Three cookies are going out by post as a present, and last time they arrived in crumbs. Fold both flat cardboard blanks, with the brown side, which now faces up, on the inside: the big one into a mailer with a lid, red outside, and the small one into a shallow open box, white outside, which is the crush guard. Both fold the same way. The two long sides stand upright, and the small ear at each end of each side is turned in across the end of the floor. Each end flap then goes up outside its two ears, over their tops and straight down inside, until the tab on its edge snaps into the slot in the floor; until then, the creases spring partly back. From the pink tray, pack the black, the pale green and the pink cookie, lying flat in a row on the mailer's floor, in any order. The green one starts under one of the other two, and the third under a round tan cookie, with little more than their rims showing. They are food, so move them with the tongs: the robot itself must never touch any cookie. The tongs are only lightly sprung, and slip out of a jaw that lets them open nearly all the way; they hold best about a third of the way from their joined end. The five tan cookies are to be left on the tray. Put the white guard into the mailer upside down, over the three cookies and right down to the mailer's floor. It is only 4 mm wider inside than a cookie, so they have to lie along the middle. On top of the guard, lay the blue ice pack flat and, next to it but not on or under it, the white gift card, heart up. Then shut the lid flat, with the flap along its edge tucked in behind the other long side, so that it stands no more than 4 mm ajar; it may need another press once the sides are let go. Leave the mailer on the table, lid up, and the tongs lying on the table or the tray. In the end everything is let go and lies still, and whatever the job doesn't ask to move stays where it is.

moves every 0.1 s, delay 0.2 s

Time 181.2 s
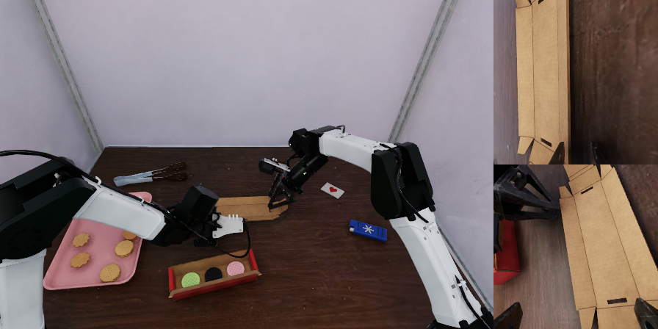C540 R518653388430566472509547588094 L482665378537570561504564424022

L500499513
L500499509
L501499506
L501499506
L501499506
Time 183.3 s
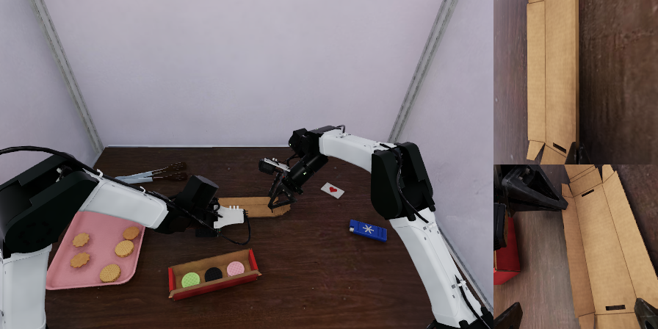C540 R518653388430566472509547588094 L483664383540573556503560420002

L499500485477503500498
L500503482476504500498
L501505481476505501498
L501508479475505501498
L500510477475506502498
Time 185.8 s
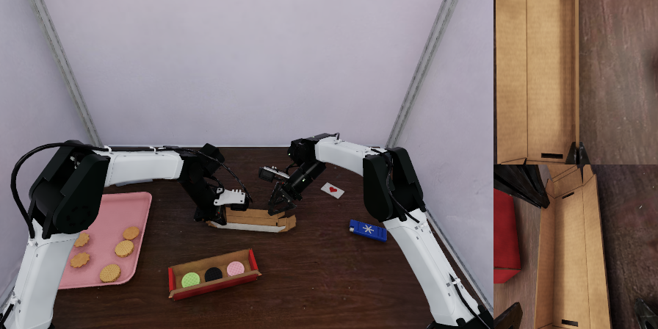C540 R518659386430562465508556582094 L485662375542591496490500400002

R499497501
R500498500
hold
hold
hold
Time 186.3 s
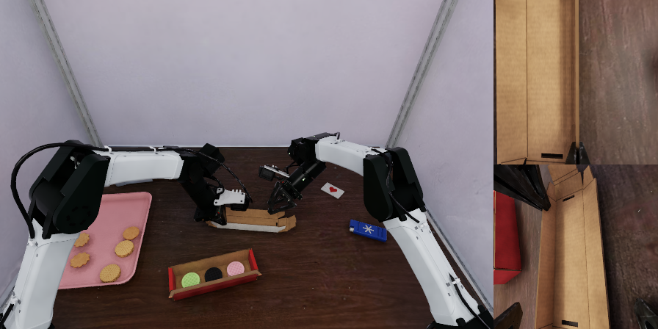C540 R518659387429561465508556583094 L485662375542591496490500400002

R501499495 L500502500
R501500490 L500503500
R501499487 L500504500
R499495486 L500505499
R498495487 L500504499
R497495489 L500503499
R496493489 L500503500
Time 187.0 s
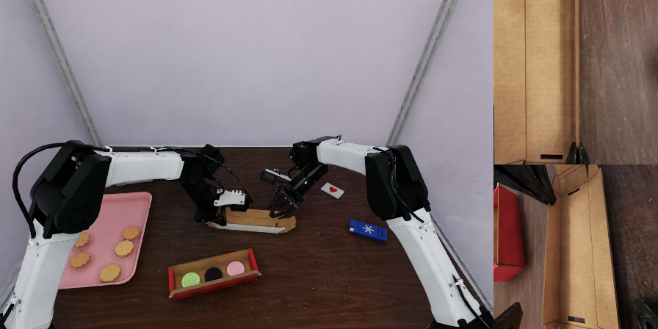C540 R519660384429560464507557582094 L485663375541591496490500400002

R495492488 L500503499
R494489488 L500503499
R494487488 L500502500
R494486491505501498500 L500502500
R495487491508501498500
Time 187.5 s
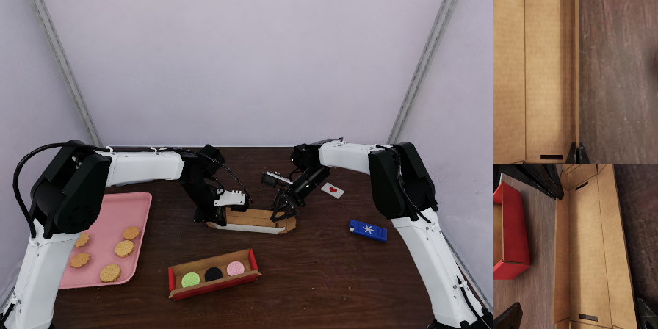C540 R519659380429560464507558581094 L485663375541591496490500400002

R495489491513501498500
R494491493517500498500
R493495494520500497500 L499502501
R493499496521500497500 L499502501
R493503496521501497500 L499502501
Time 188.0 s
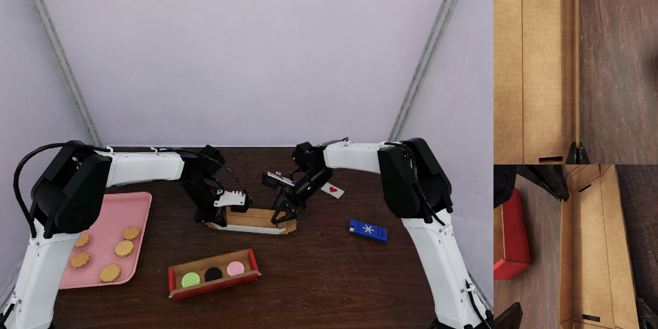C540 R519657378429564471508549587094 L485663375542591495489499401002

R493504497521501497500 L499502501
R493506500521502496494 L499502501
R494506502520502496494 L499502501
R494507503520502497488 L499502502
R494507502519501497491 L499502501
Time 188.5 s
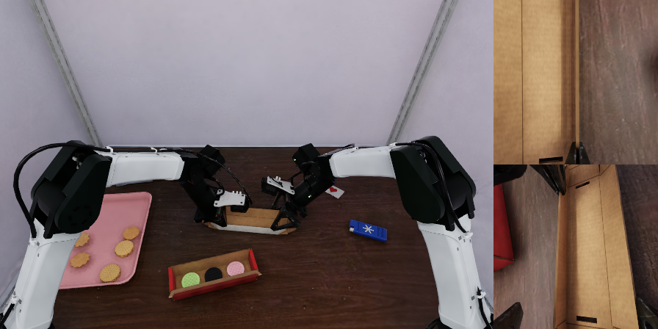C540 R519659377431571486509527596091 L485663375542591495489499401002

R494504501515501498494 L499501501
R493503498514501498500 L499502501
R493503496515501498500 L499502501
R493501495514501498500 L499502501
R493498495511500499500 L499501501
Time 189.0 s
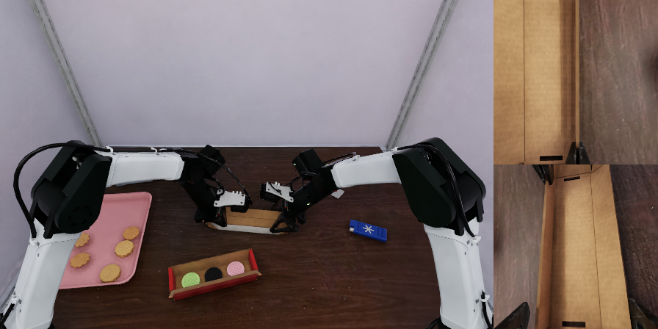C540 R519663379433574499510510599081 L485663375542591495489499401002

R493497495506500499500 L499502501
R494496495504500500500 L499502502
R494496495504500500500 L499502501
R494496495504499500500 L499502501
R494495495 L499502501
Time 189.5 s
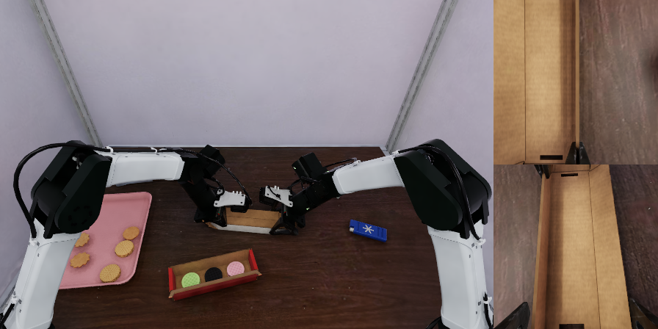C540 R519664379434575506511502599081 L485663375542591495489499401002

R494495495 L499502501
R495496496 L499501501
R497498496 L499502501
R498500497 L499502501
R500501498 L499502501
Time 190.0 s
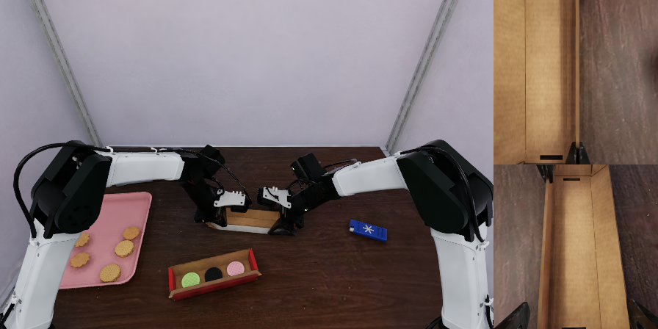C540 R518663378435575509511497599081 L485663375542591495489499401002

R500501498 L499502502
R500501498 L499502501
R500501498 L499501501
R500501498 L499502501
L499502501
R500501498 L499502501
R500501498 L499502501
L499502501
L499502501
L499501501
L499502501
L499502501
L498502501
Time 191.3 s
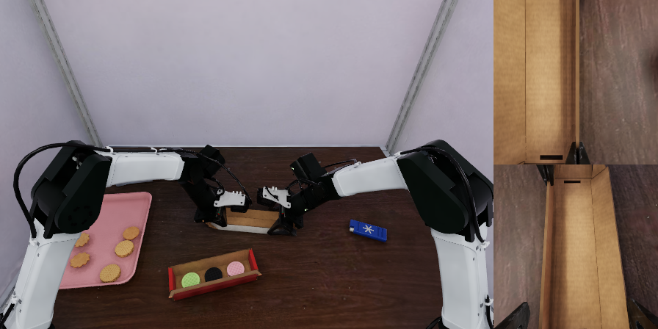C540 R518663378434575509511498599081 L485663375542591495489499401002

L499502501
L499502501
L499501501
L499502501
R501501500499501500488 L499502501
R501500500499501500488 L499502501
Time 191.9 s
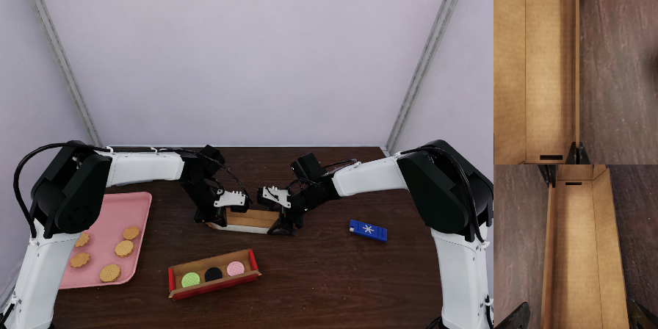C540 R517663378434574508510498599081 L485663375542591495489499401002

R501499500499502500481 L499501502
R501499498498502499488 L499501502
R501500498498502499492 L499502502
R502500500499502498500 L499501502
R502506500500502498500 L499502502500498500514
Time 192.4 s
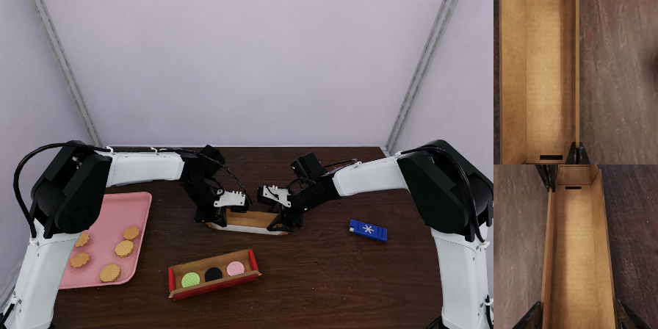C540 R517662378432573508511499599060 L485663375542591495488500401002

R502511501500502498500 L499502502500498500514
R503516501500502498500 L499501502500498501512
R504520508502503496500 L500498503
R506520510503504496500 L501495505
R506519511503504495500 L501495504
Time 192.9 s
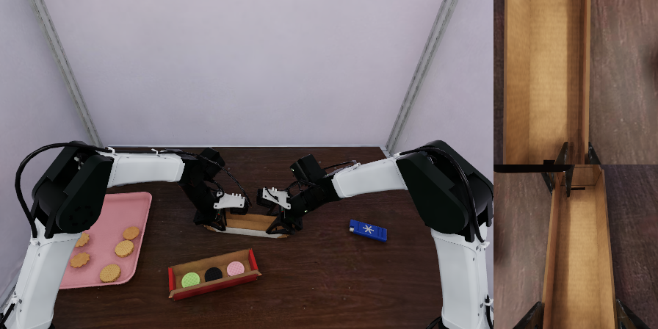C540 R516662375431572504509502600059 L485665374541591494489498401015

R507519511503505495500 L502495504
R507518511503505494500 L502495504
R507518511503505494491 L501481503502500502500
R507518511503505494491 L500468502503500505500
R508517511503505494494 L491465508503501508525
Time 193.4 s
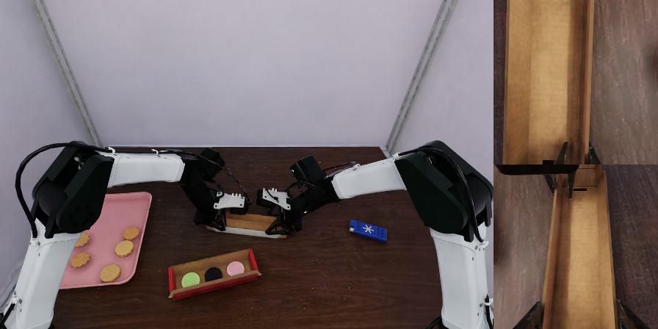C540 R516663375430571504508502600058 L484665374540591494490498401015

R508514511503505494500 L482468511501501510525
R509512510503505494500 L473483512500502512540
R509512510503505494500 L469499509498503513533
R509512510503504494500 L467514507496502513523
R508510509503504494500 L474522500495503512506
